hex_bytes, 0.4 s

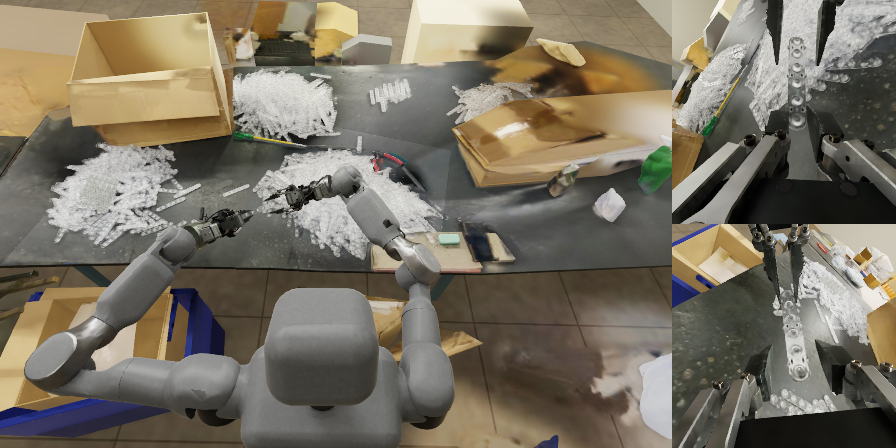R -205 990 722, -89 45 -3, -35 -65 68, 43. L -268 987 686, 50 49 72, 36 64 -68, 17. Camera 1140, 2 83 55, 100 -3 0

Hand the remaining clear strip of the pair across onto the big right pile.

7FB8017FE800800800F547FF7F97FE800800800F61
